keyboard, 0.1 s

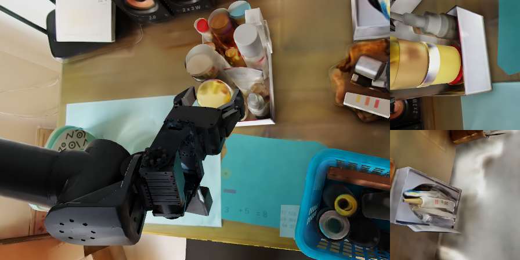R 153 528 172, -19 56 81, 97 0 23, 107. L -163 538 125, 10 71 69, -99 0 14, 75. Camera 691, -34 93 11, 94 35 0

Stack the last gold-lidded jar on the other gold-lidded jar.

L> r1 s1
